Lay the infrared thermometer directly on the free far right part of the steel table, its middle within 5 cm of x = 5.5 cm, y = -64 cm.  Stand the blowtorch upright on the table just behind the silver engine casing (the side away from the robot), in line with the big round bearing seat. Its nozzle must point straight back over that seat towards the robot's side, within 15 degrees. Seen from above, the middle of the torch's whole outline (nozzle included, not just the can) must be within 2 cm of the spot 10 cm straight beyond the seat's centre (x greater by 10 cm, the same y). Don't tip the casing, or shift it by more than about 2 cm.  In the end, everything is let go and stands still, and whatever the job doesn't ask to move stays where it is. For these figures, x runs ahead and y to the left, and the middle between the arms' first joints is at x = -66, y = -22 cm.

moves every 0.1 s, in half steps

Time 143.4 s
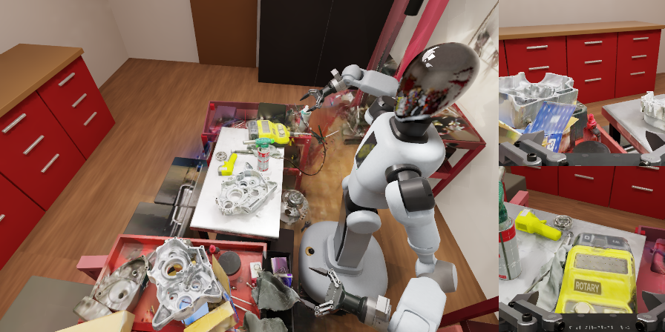C549 R574716547419556485479495598102e715684519 L543716314416526548549500587102e669735328

R485510476
R470520452498498501500
R476516453e499476508
R474516454e499466514
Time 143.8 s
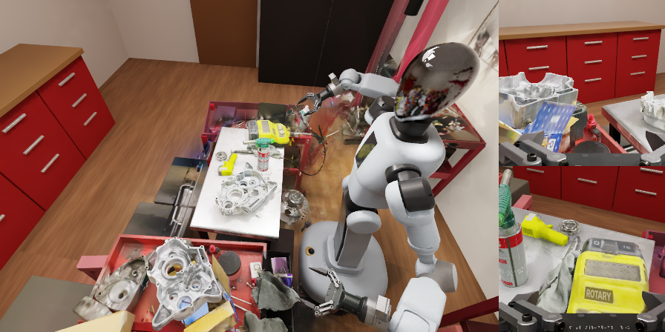C549 R570718541418555485479496598102e715683520 L543716314416526548549500587102e669735328

R472526448500498500500
R463528429497494503500
R477516454496496501500e491478518
R475514455e488470523
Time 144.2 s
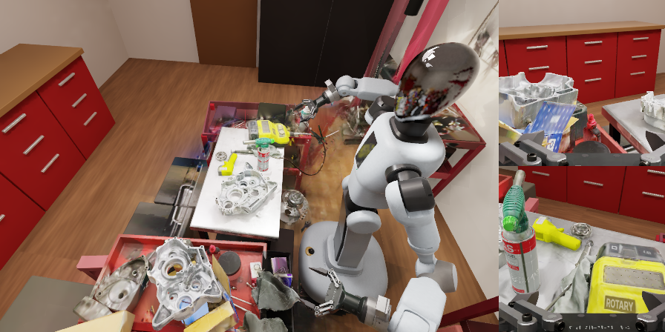C549 R564722532417554483478497598102e713680523 L543716314416526548549500587102e669735328

R469526451500498500500
R462528430497494503500
R477516454
R477514457e479484528
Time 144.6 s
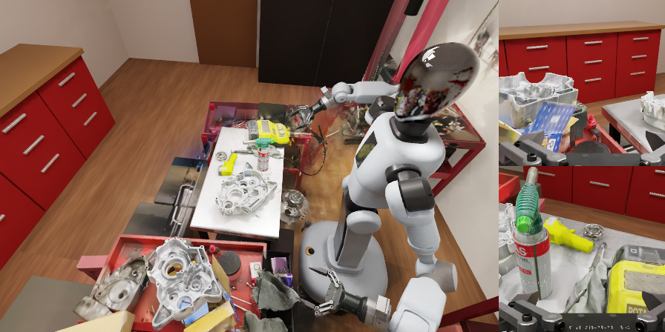C549 R558727523417553482477497597102e709678528 L543716314416526548549500587102e669735328

R467520452e470482539
R463532432497496500500
R477520454
R477516457
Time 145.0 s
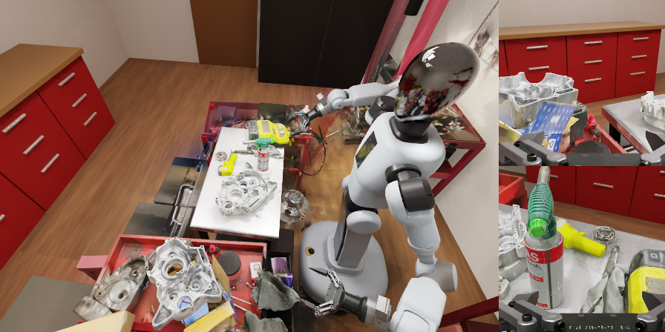C549 R552731514417553481477498597102e703676535 L543716314416526548549500587102e669735328

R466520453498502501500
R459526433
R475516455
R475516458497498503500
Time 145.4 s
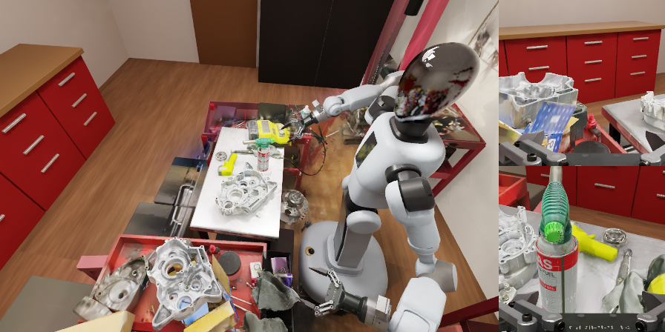C549 R546735506416552482477498597102e693676543 L543716314416526548549500587102e669735328

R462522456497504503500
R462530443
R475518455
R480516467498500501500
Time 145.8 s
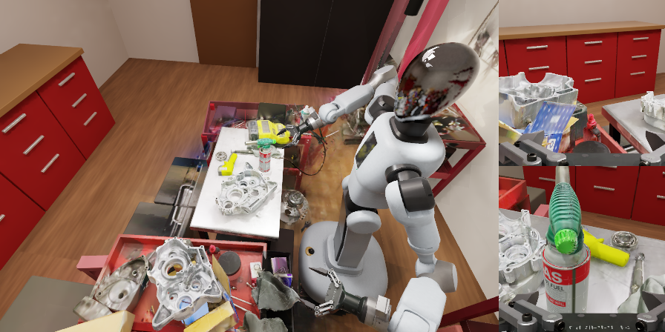C549 R539739498416551483479499598102e680674551 L543716314416526548549500587102e669735328

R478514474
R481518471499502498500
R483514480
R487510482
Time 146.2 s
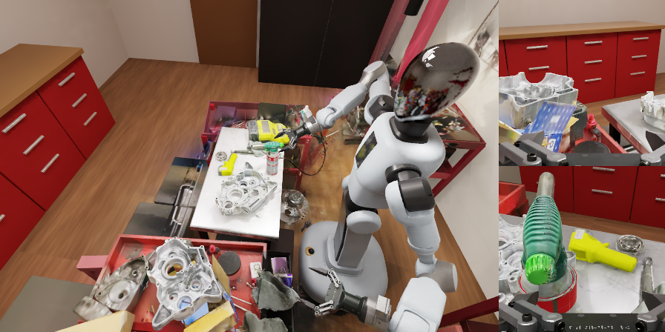C549 R535740493415549483481500598103e668671555 L543716314416526548549500587102e669735328

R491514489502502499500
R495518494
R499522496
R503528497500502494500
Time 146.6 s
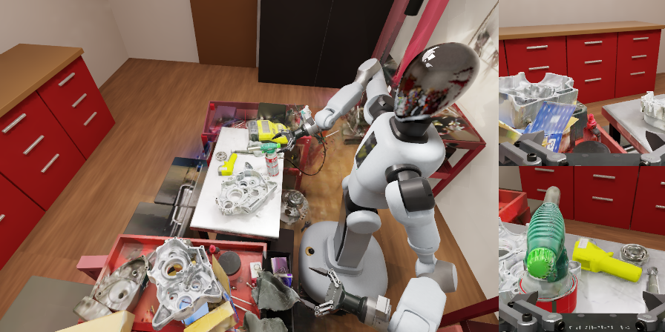C549 R532739490413547484481500598103e661669557 L543716314416526548549500587102e669735328

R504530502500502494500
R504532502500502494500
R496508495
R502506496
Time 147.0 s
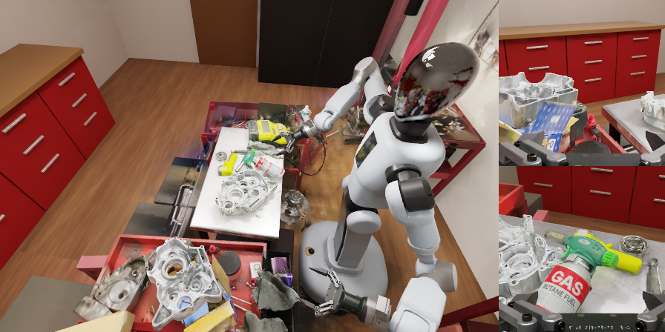C549 R532743490414549485482500598103e657667558 L543716314416526548549500587102e669735328

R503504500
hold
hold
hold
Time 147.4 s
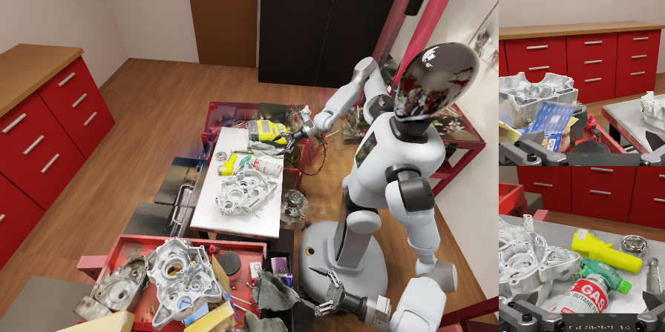C549 R532743490414549485482500598103e657667558 L543716314416526548549500587102e669735328

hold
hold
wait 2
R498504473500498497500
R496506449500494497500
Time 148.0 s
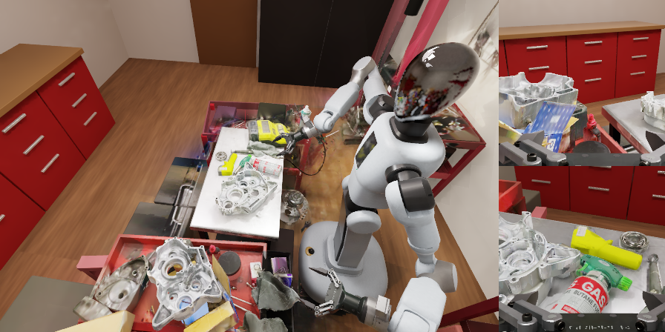C549 R532744488415550485482500598103e652666558 L543716314416526548549500587102e669735328

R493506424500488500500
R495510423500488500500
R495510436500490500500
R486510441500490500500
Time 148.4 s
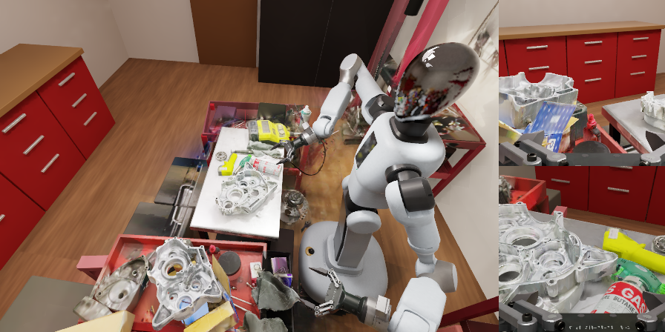C549 R531746475416550479476500597103e635663559 L543716314416526548549500587102e669735328

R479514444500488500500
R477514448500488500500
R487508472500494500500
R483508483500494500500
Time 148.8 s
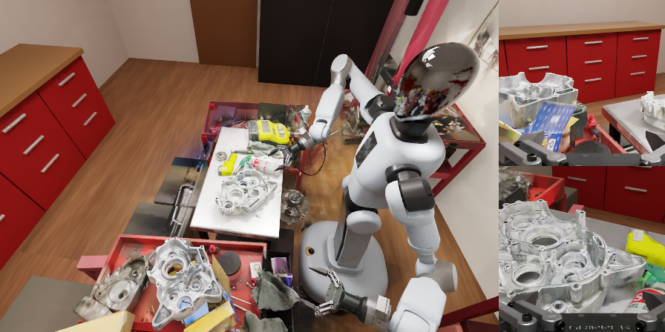C549 R528749467418551474470500595103e623662557 L543716314416526548549500587102e669735328

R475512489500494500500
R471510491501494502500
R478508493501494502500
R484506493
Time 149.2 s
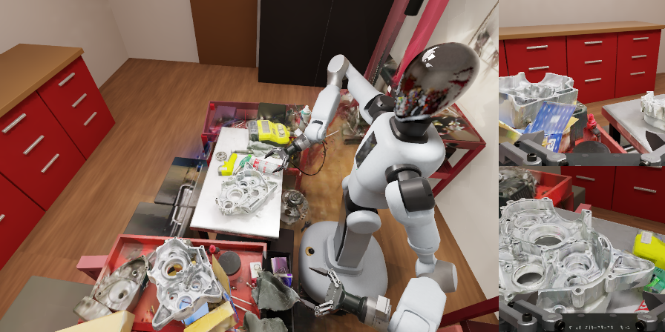C549 R523751466419551471466500594103e618662555 L543716314416526548549500587102e669735328

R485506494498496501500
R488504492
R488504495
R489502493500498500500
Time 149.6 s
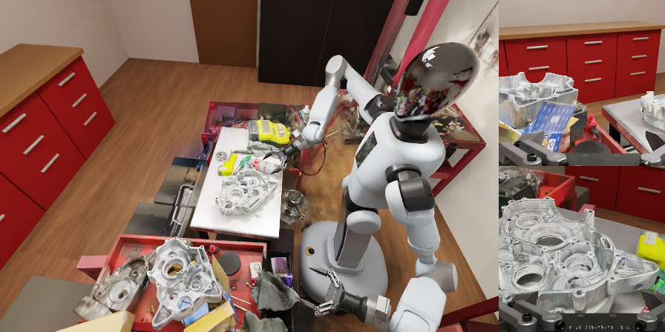C549 R522753465420551469464501593103e616662555 L543716314416526548549500587102e669735328

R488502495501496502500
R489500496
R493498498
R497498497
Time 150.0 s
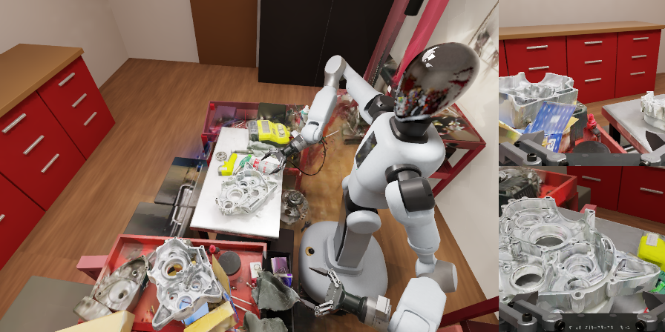C549 R520753464420551468463500593103e614662554 L543716314416526548549500587102e669735328

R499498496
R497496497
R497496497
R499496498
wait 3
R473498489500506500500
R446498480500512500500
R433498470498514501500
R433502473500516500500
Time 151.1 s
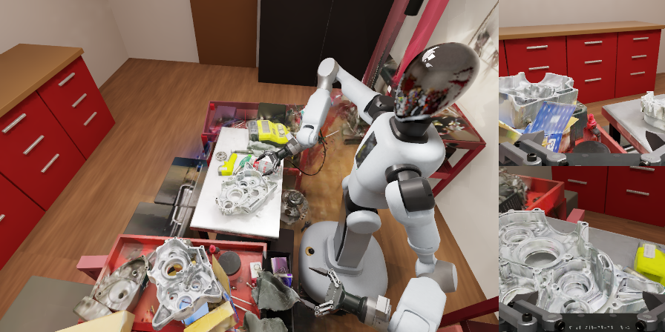C549 R510752461417550475471500596103e603663549 L543716314416526548549500587102e669735328

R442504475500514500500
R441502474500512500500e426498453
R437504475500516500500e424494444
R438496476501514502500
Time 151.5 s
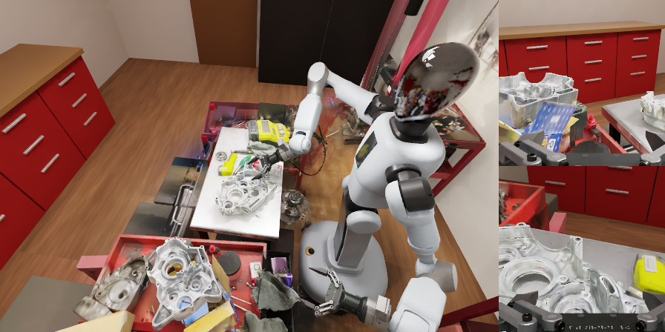C549 R498752456415550484482500598103e588664539 L543716314416526548549500587102e669735328

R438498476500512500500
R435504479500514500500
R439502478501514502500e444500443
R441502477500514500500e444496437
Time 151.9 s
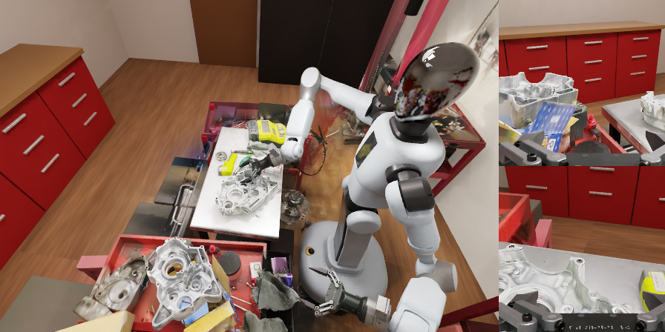C549 R486753451414550492491501600103e578666529 L543716314416526548549500587102e669735328

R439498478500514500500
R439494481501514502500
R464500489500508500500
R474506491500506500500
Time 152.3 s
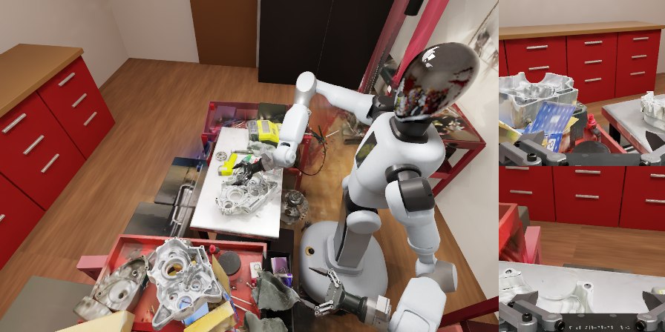C549 R476752448413550499499500600103e571666520 L543716314416526548549500587102e669735328

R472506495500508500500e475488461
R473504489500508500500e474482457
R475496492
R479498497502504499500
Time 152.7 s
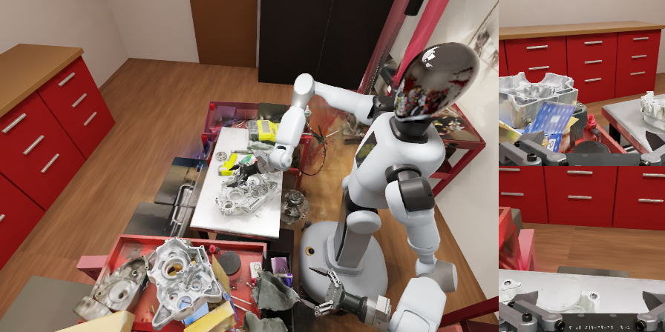C549 R471752446413550502503501600103e567665514 L543716314416526548549500587102e669735328

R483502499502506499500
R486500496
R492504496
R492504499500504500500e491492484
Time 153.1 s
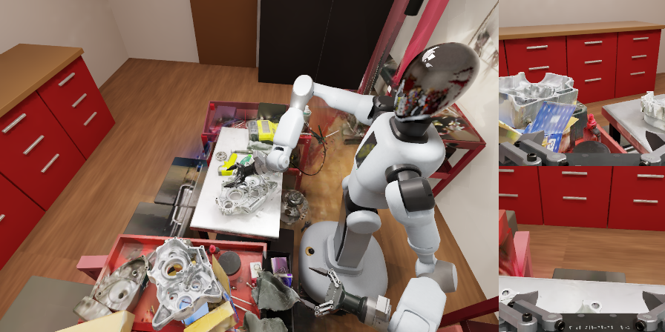C549 R469752445413550505506500600103e566665512 L543716314416526548549500587102e669735328

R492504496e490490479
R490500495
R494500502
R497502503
